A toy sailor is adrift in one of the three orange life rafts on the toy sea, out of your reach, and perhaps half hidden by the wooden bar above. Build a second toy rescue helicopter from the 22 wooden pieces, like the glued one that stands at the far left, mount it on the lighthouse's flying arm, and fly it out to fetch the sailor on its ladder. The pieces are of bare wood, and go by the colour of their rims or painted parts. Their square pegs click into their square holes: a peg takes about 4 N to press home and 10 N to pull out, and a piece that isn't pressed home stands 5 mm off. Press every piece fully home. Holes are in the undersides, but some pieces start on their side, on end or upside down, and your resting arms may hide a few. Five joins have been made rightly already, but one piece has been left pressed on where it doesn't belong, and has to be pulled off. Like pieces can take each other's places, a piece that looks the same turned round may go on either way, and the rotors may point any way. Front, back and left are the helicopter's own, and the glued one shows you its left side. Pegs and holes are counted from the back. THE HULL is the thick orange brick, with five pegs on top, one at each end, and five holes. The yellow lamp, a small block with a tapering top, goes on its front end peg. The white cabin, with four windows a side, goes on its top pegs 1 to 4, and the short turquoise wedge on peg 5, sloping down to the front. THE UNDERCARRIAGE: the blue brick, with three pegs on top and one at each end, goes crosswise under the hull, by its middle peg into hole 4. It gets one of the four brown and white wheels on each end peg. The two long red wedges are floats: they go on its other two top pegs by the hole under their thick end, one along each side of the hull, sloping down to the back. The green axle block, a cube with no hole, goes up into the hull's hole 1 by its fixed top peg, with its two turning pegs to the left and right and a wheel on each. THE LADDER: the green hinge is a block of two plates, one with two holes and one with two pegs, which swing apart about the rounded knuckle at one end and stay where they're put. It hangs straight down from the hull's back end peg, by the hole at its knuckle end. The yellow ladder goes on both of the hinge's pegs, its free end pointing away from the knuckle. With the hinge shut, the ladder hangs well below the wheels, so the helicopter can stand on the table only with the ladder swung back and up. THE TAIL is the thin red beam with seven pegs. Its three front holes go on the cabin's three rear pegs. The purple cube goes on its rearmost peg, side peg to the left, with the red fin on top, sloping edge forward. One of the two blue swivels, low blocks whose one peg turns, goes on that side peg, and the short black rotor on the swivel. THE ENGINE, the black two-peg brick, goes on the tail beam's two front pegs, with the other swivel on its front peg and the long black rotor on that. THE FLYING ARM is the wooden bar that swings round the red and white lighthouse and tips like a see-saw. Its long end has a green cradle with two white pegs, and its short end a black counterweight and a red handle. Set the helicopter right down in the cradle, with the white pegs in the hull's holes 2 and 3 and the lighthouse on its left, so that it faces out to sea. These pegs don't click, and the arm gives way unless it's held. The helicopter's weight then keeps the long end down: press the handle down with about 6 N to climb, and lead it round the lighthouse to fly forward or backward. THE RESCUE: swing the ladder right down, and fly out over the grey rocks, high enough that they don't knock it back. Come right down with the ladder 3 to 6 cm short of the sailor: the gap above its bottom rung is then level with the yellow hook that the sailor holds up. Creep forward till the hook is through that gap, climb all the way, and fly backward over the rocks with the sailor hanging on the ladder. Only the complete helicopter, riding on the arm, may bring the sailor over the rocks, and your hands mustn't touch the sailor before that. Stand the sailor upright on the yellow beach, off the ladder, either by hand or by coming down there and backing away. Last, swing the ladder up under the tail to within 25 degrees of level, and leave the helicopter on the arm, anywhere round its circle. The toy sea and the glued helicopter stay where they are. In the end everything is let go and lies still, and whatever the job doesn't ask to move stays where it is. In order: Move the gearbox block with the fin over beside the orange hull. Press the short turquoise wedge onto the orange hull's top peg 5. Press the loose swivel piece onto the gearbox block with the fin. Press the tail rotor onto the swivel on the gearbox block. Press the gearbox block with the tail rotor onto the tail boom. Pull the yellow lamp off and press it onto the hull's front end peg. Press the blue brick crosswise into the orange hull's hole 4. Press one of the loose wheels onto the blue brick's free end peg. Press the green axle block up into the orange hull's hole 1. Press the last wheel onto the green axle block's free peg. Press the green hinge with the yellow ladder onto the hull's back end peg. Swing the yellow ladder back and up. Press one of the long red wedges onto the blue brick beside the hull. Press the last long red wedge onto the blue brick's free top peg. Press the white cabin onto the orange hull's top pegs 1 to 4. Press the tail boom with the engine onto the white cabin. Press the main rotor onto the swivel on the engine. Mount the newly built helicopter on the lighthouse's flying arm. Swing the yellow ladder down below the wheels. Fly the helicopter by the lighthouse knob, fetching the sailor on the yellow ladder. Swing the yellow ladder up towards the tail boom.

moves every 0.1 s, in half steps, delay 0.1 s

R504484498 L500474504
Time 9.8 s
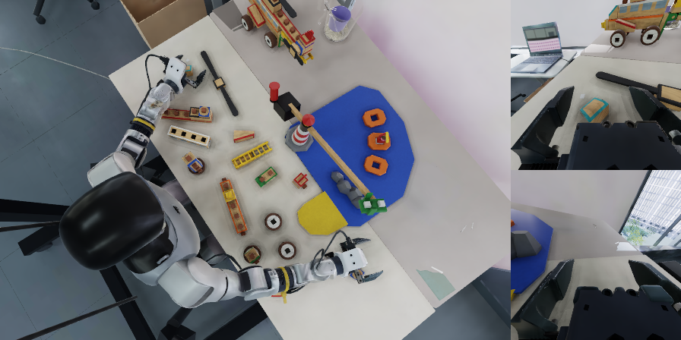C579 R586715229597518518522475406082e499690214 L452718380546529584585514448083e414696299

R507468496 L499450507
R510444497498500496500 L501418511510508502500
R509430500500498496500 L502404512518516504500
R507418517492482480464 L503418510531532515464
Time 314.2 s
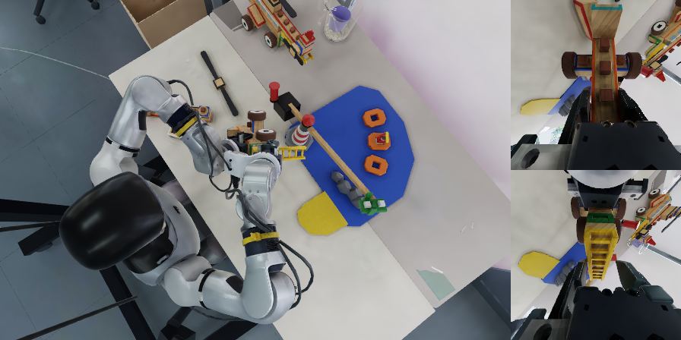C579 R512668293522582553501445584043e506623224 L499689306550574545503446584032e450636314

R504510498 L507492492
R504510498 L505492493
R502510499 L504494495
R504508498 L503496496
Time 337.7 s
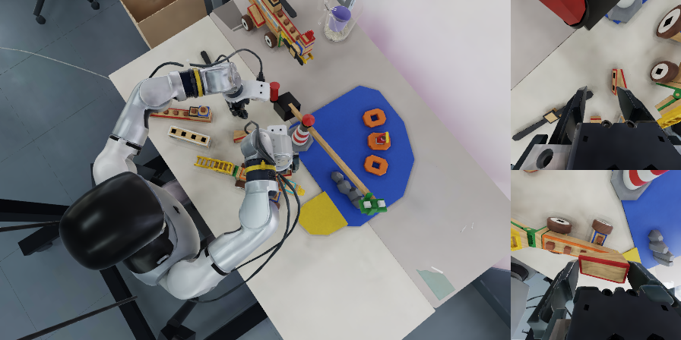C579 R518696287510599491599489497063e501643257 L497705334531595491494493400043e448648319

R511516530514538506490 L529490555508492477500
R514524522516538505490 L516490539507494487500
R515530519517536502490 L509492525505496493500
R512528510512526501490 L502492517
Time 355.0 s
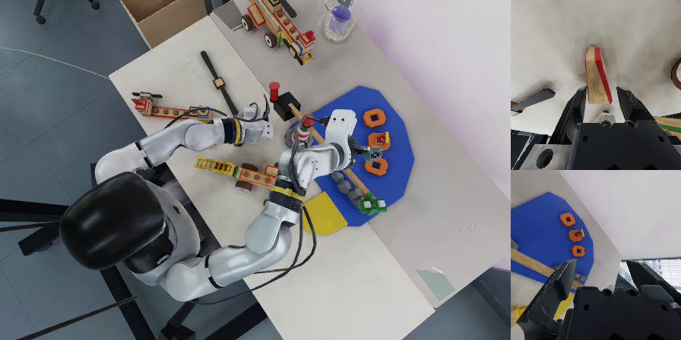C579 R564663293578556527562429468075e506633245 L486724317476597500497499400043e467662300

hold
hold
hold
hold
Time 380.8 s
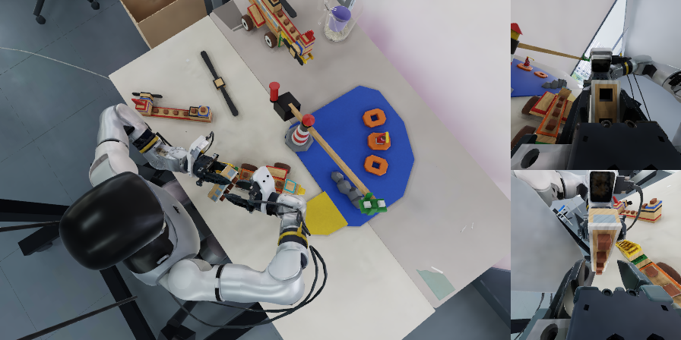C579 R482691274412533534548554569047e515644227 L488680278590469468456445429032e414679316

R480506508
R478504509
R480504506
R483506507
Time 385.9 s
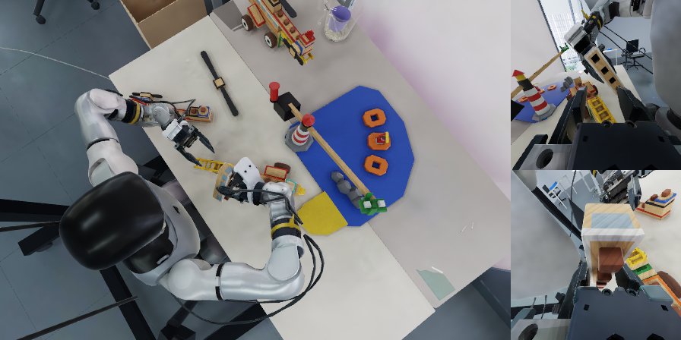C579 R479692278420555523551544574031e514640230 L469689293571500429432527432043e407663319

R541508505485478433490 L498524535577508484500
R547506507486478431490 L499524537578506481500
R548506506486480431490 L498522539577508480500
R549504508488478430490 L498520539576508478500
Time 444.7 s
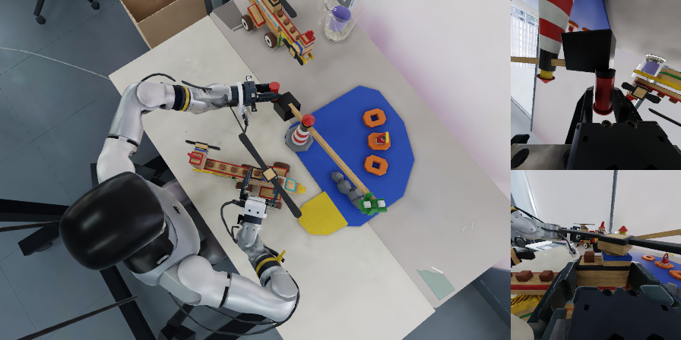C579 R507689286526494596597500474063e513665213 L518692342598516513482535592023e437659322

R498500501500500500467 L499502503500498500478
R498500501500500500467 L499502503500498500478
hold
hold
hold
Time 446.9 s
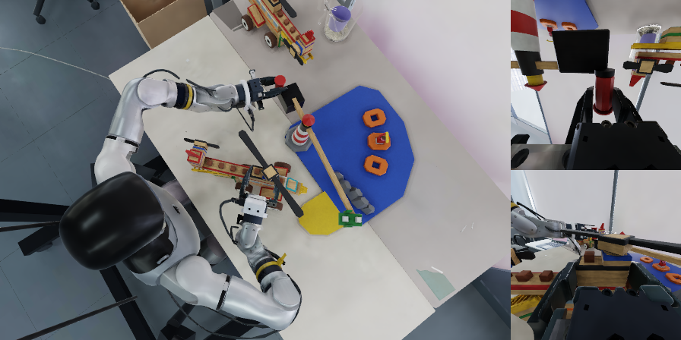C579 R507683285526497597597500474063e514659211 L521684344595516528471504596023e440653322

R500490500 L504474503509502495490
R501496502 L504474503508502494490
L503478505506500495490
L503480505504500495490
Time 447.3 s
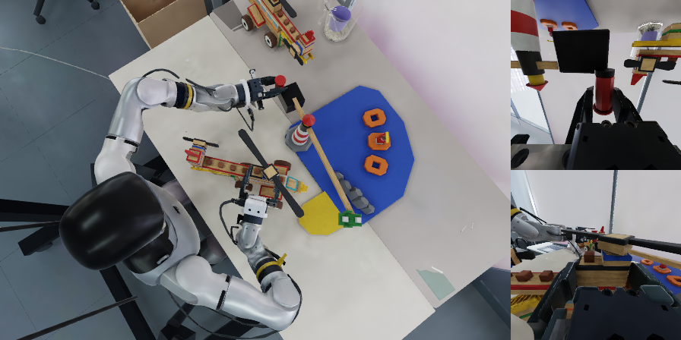C579 R507682286526495597597500474063e514659211 L521684344595516527472502596023e440653322

L503482505
L503484505
L503484505
L502486504
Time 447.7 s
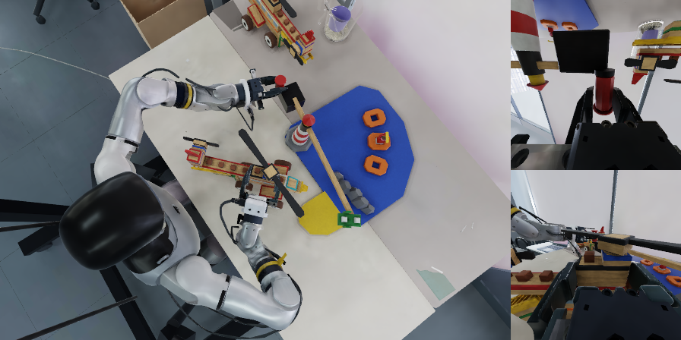C579 R507682286526495596597500474063e514659211 L521683344595516527473501596023e440653322

L502486504
L502488504
L502488504
L502488504
L502490504
L500490504
L499490503
L501492502
L501492502
L499492503
L501492502
L501492502
L501494502
L501494502
L501494502
L500496500
L500496500
L500496500
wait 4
R501482502498502501490
R504464503496502502490
R508450503493500504490
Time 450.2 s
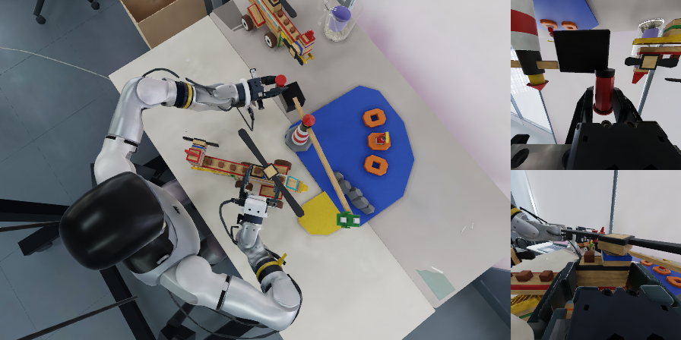C579 R507678286526494596597500474063e513656210 L521683344595516527473500596023e440653322

R511452499489498506490
R518462491486496507490
R527466486486494507490
R534470482489492508490
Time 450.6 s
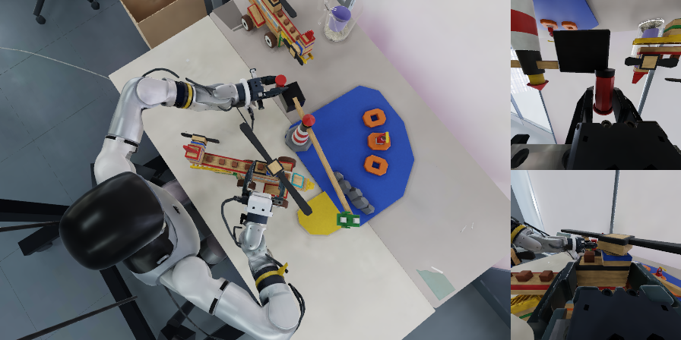C579 R510668285522498598598499478063e510647204 L521683344595516527473500596023e440653322

R536470483489492510490
R542470480491494509490
R545466478491494509490
R552456475494492510490
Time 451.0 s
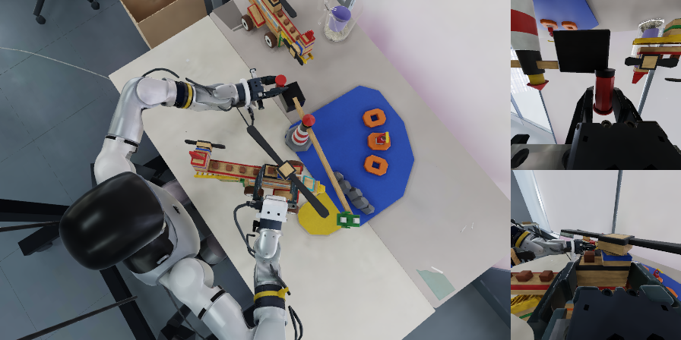C579 R516662282517504599599501483063e504642196 L521683344595516527473500596023e440653322

R557450475494492510490
R562446472494492510490
R565442468494492510490
R565442466497494511490
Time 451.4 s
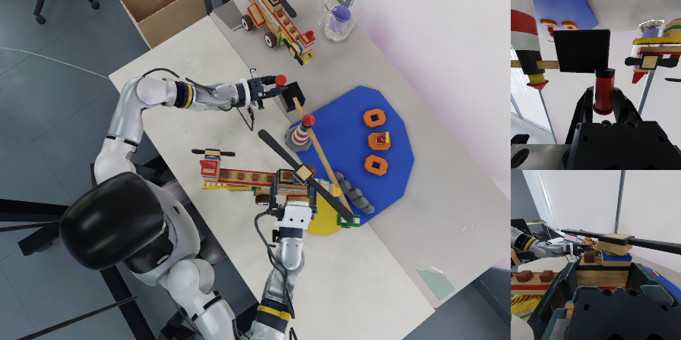C579 R524653277509509599600504491063e500640192 L521683344595516527473500596023e440653322

R565442466500496509490
R564444466502496508490
R564444466505496506490
R561448466507498505490
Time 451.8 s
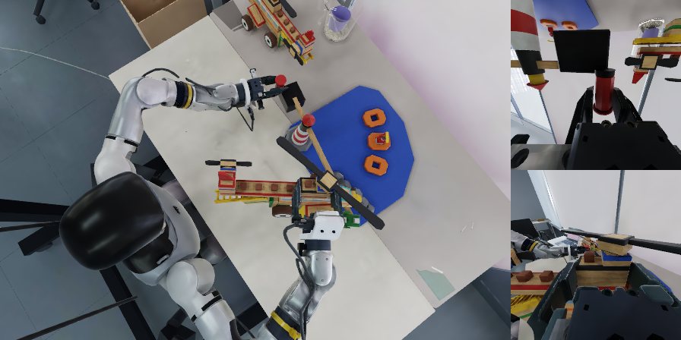C579 R534646272503511599600506496063e501639193 L521683344595516527473500596023e440653322

R562450463509500504490
R560454464510502502490
R560456464512502501490
R561464461515504499490
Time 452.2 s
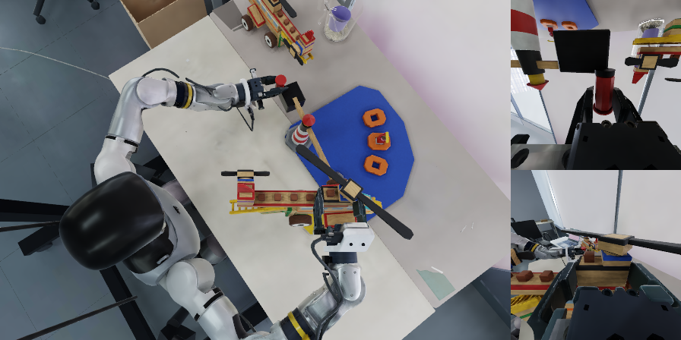C579 R543641267502510599600506498063e504639197 L521683344595516527473500596023e440653322

R563472460515506499490
R564476458518508495490
R564480458520510494490
R560484459521510493490
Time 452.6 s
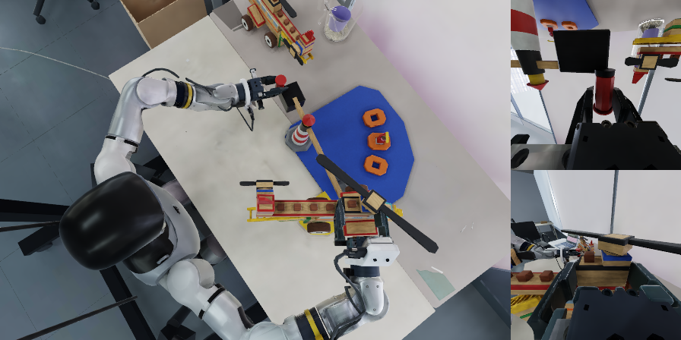C579 R552641262503506600600503497063e507640202 L521683344595515527473500596023e440653322

R557484459523512492490
R547486464523510492490
R534482471523510492490
R522482477520508494490
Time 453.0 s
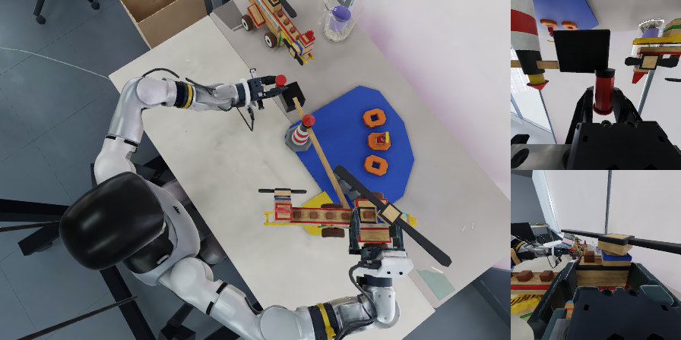C579 R560645257506501600600500494063e511645206 L521683344595515527473500596023e440653322

R515486481516506496490
R510490488512504498490
R510494488512506501490
R510492488512506501490
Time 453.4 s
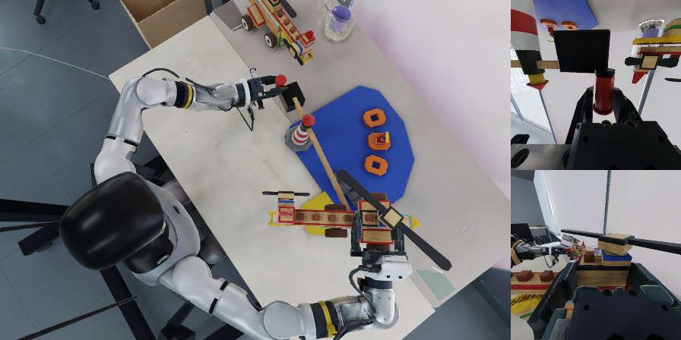C579 R560647256506498600600498494063e512648206 L521683344595515527473500596023e440653322

R506494490510504502490
R509490486512506501490
R507492487510506502490
R508488489510506502490
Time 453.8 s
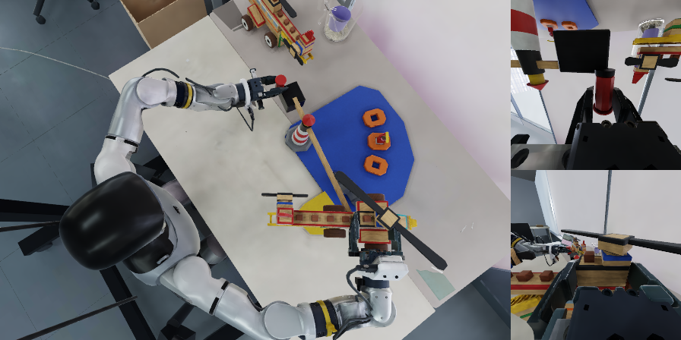C579 R560650256506498600600498494063e512649206 L521683344595515527473500596023e440653322

R509480491509504500490e501508497
R511478487509506500490
R510478485507506501490
R507478487507506501490
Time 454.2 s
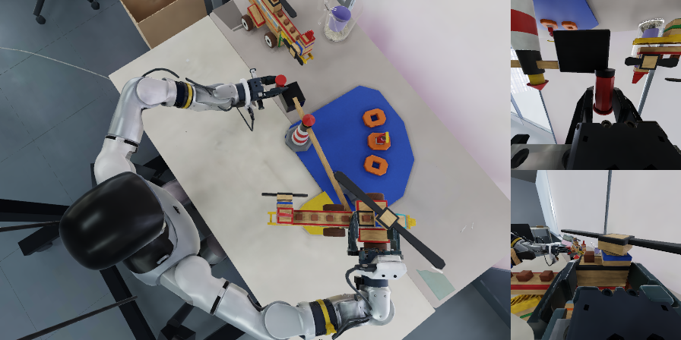C579 R560650257506496600600498494063e512651206 L521683344595515527473500596023e440653322

R507480487508506503490
R507484492508504503490
R504490495
R503494496
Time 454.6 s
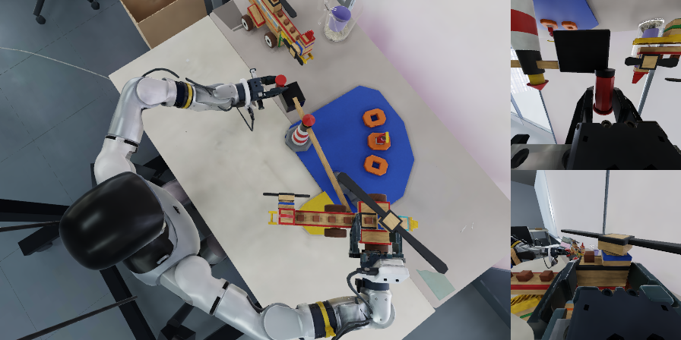C579 R561649255508494600600499492063e512650205 L521683344595515527473500596023e440653322

R502494499
hold
hold
hold
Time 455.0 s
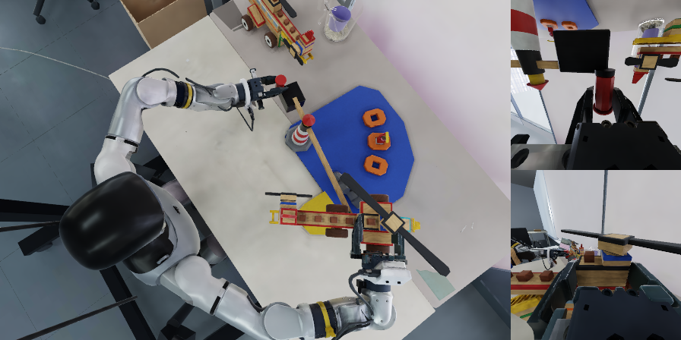C579 R562648255509493599600499491063e512650206 L521683344595515527473500596023e440653322

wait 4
R497510504498500501490
R497518508
R494522510496498502490
R498514505
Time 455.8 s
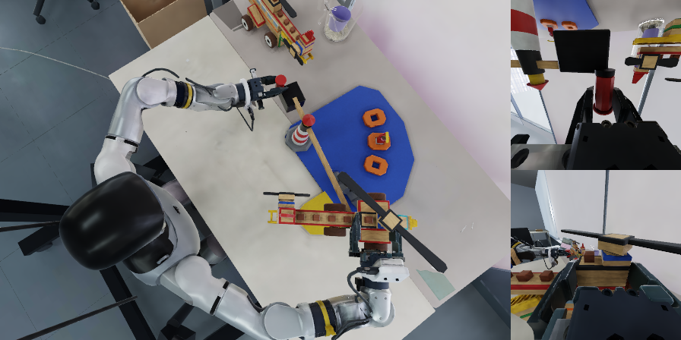C579 R561650256508494600600500492063e512651206 L521683344595515527473500596023e440653322

R499514503
R502520499
R502524499
R501522497e500524496
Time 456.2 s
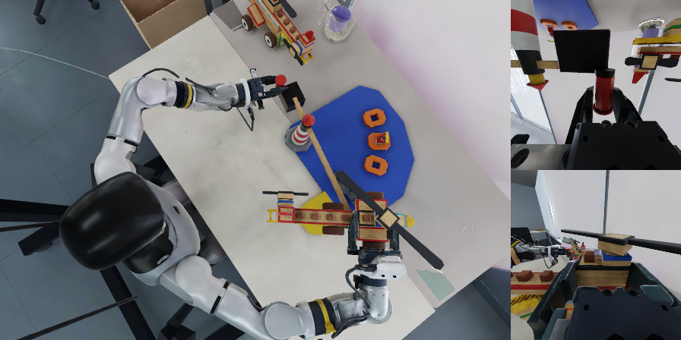C579 R561652257507494600600500493063e512652206 L521683344595515527473500596023e440653322

R501516497e500522496
R502508499
R502492499
hold
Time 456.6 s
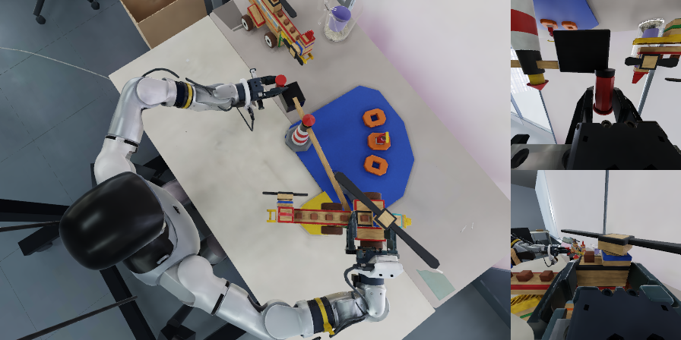C579 R561654257508493599600500493063e512655205 L521683344595515527473500596023e440653322

R500504500
R498504501
hold
hold
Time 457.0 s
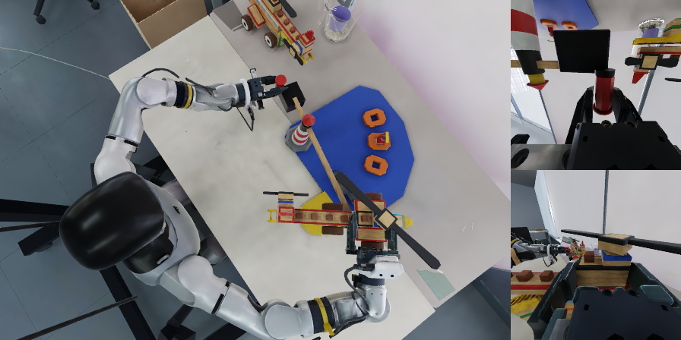C579 R561654257508494600600500492063e512655205 L521683344595515527473500596023e440653322

hold
hold
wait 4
R502508499
R504514498
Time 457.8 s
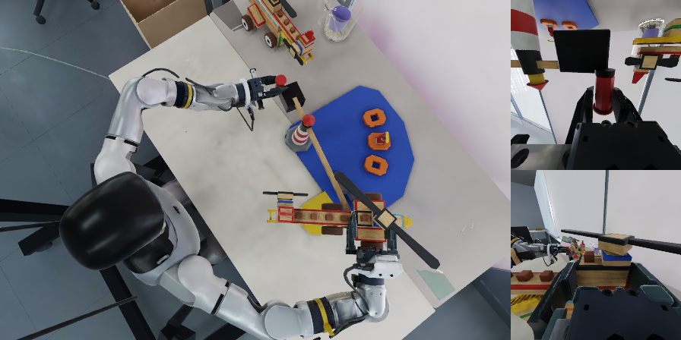C579 R561654257508495600600500492063e512655205 L521683344595515527473500596023e440653322

R504520498501502502490
R502522499
R501522502
R501518502
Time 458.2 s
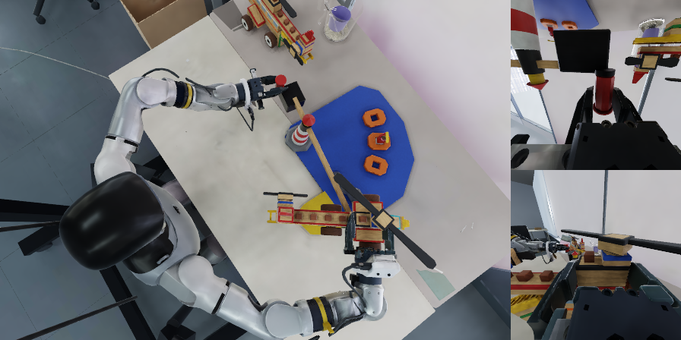C579 R561658256508495600600501492063e512657206 L521683344595515527473501596023e440653322

R502516499
R502518499
R502516499e500522504
R500520500e500524504
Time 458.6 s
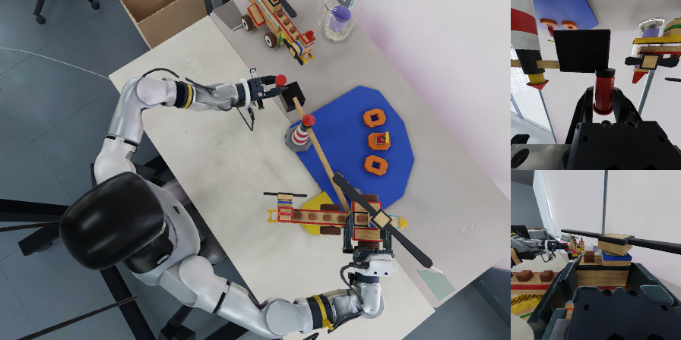C579 R561660256508493599600500492063e512659206 L521683344595515527473501596023e440653322

R501522502
R501526502
R502522499
R500516500
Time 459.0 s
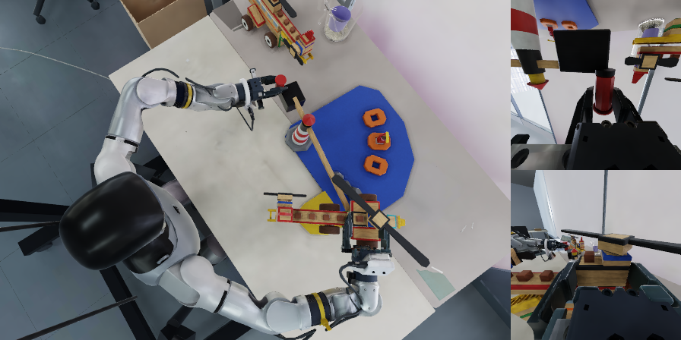C579 R561663256508493599600500492063e512661207 L521683344595515527473501596023e440653322

R500516500
R500516500
R500516500
R501516502
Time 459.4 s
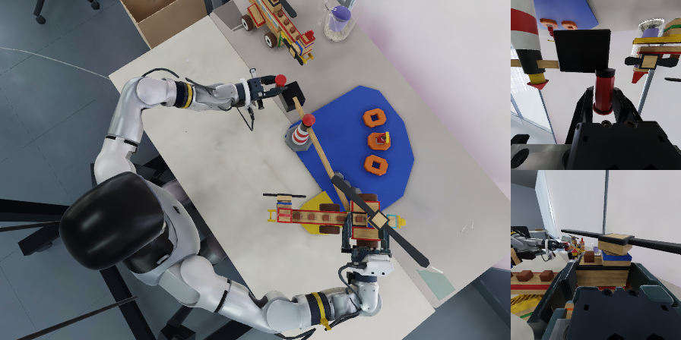C579 R561663256508492599600499492063e512662207 L521683344595515527473501596023e440653322

R502516499
R502516499
R501516502
R501514502
R500514500
R500512500
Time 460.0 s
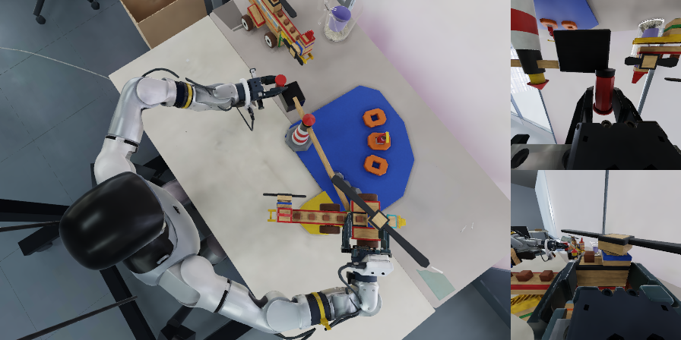C579 R561663256508492599600499492063e512662207 L521683344595515527473501596023e440653322

R500512500
R500512500
R500512500
R500512500
R500512500
R500512500
R500512500
R499512498
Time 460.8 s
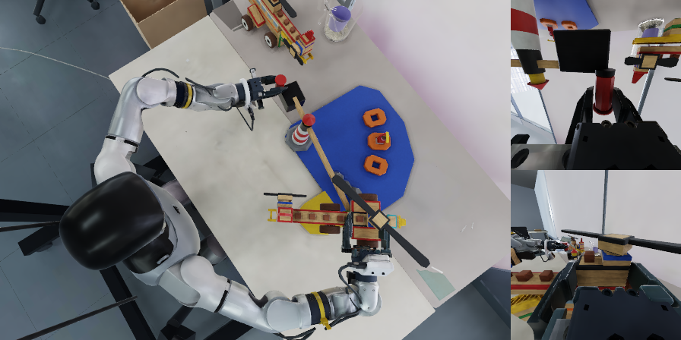C579 R561663256508491599600499492063e512662207 L521683344595515527473501596023e440653322

R499512498
R498508501 L502504499
R499506498 L503508501
R497506499496500502519 L503508501
R499506498496500502519 L502508499
R497504499498498501516 L499508498
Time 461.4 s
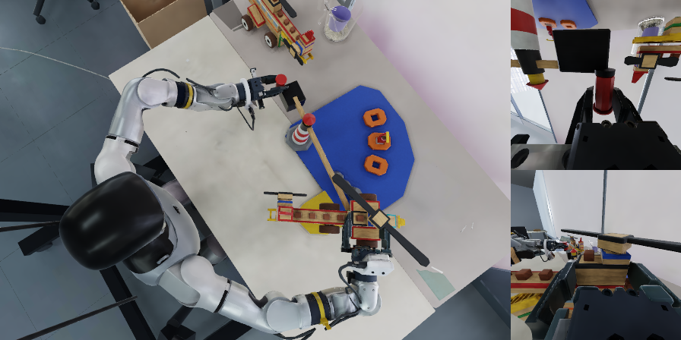C579 R563663256512493599599500488079e512662207 L522683344595514527472500596023e440653322

R493500504 L498508496
R491500505500494500500 L499508498
R493500504 L498508496
R496500502 L498508496
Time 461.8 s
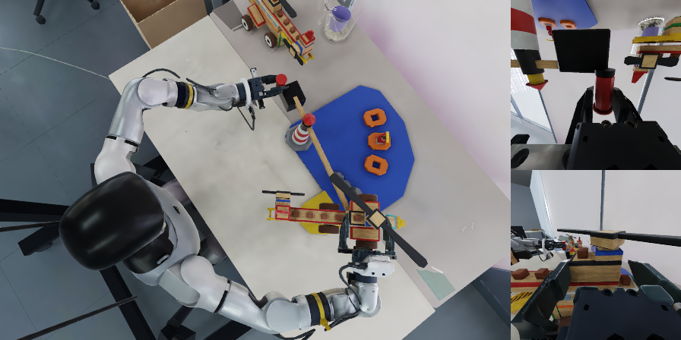C579 R562663256511493599599500489081e512662207 L522683344595514527472500596023e441653322

L498508496
L499508498
R500500496 L499510498
R499500489 L499514498
